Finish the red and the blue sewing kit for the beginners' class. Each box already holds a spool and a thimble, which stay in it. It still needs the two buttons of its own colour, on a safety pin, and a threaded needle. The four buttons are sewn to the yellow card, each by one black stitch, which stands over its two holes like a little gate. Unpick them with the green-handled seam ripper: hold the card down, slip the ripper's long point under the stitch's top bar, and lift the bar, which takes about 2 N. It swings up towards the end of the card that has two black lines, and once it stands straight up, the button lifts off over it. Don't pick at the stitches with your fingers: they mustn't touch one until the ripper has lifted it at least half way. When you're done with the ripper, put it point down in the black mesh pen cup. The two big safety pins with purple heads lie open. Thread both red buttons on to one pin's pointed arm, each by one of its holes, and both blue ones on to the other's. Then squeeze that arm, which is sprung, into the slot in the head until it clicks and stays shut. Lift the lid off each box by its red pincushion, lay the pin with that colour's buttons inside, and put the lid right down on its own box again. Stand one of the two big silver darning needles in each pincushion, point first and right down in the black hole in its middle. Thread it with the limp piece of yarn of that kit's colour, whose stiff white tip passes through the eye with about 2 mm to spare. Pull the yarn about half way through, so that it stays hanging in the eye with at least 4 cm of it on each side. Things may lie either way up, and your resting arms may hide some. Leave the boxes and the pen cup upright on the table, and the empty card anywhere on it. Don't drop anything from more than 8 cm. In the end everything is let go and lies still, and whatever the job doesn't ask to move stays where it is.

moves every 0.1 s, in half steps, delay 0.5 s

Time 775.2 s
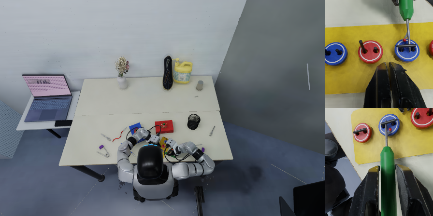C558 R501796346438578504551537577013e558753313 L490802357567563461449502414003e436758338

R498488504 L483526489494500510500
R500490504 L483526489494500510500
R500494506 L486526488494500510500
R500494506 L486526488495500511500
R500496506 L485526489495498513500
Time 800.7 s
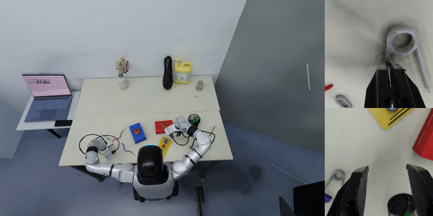C558 R515773370489599496456499590036e549717335 L393802352493599508422500437003e402732313

R438536455488496523500
R451522467492496519500
R457518474493498517500
R462518476493498517500
R460516475493496517500
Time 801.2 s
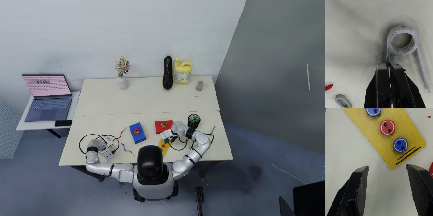C558 R504780362474596487457500590036e549721337 L393802352493599508422500437003e402732313

R465512479495496513500
R470508483495496511500
R476506486496498509500
R477504486496498509500
R477504486496500509500
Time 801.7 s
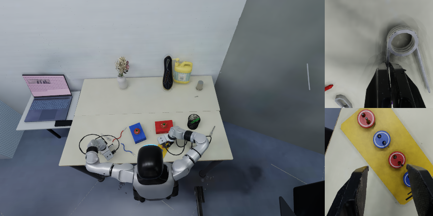C558 R496787356464591481456501590036e548726338 L393802352493599508422500437003e402732313

R477506486496500509500
R479506487496498509500
R483502489497498507500
R486498492498498506500
R491496496
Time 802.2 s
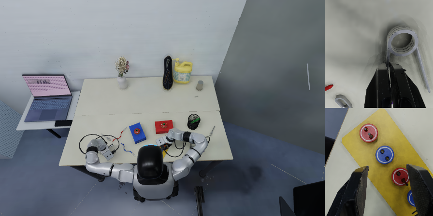C558 R493790353460589478455502589036e547728339 L393802352493599508422500437003e402732313

R491496496
R492496494
R492496494
R493496497
R494496498
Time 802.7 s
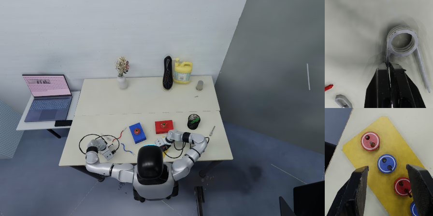C558 R491791352458588477454502589036e547730340 L393802352493599508422500437003e402732313

R496498498
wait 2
R496518498 L502472501503504499499
R496538498 L506442502505508498499
R499542502 L506440502505508498499
R506544507 L520454504510520496499
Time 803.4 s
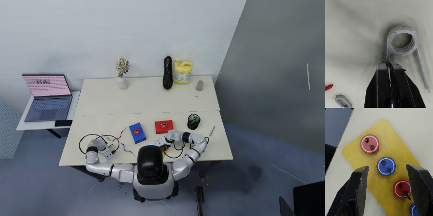C558 R490791351457587476454502589036e546731340 L393802352493599508422500437003e402732313

R505544504 L524460505518528494499
R505532504 L524456510524536495499
R507516505 L526460511524538495499
R505506504 L527466509525538493499
R504504500 L527470509526538494499
R504504500 L527472509526538494499
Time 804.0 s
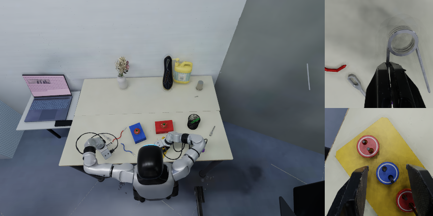C558 R489798351456586475454502589036e545734341 L394791353495599515418505443002e401726310

R506504500 L528472511526538495499
R504504500 L528474511526538494499
R504502502 L527478509526538494499
L527482507525538493499
L526484506524538495499
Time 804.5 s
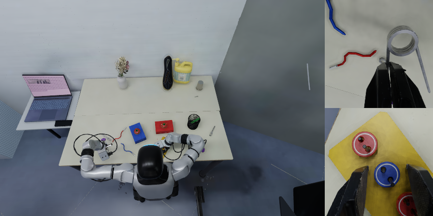C558 R489800351456586476454501589036e544736341 L399783355507594533407518469002e402719303

L527486507525538493499
L528488505525538493499
L531490504525538493499
L529492503525538493499
L529494503525538493499
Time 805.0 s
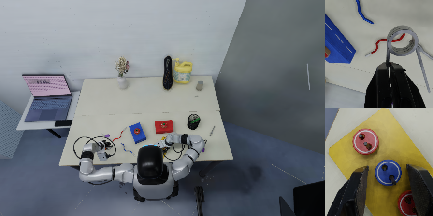C558 R489801351457587476454502589036e544736341 L406776357524585547404527500002e403715298

L529496503525538493499
L531498504525538493499
L532500502525538493499
L532502500525538493499
L533502498525538493499
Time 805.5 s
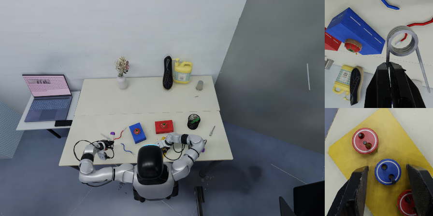C558 R489801351457587476454502589036e544736341 L412773359541574553409530529002e404714297

L533504498523538492499
L534506497522538494499
L536508497524538495499
L534508497524538495499
L536508495524538495499
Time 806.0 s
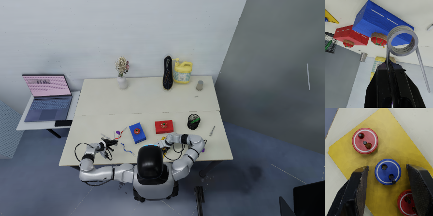C558 R489801351457587476454502589036e544736341 L420772360563559551426526561002e403718300

L535510493524538495499
L538510492524540495499
L540512493524540495499
L538512492523538496499
L540510493526538495499
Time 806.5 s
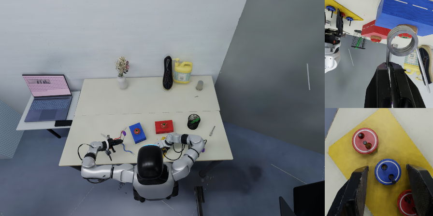C558 R489801351457587476454502589036e544736341 L429772361579546540448517584002e401724305

L542510491526540495499
L544510492526540495499
L545510490528538496499
L546510488528538496499
L543508490525536497499
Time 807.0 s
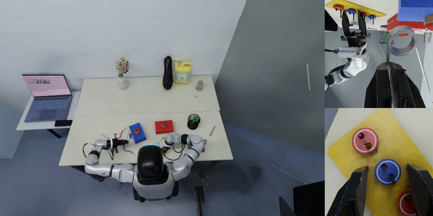C558 R489801351457587476454502589036e544736341 L438775359590537522475504597002e401733311

L541506491523532496499
L532506491520526498499
L518504494513516499499e514498525
L518502494509514499499e513492527
L516502493507512499499
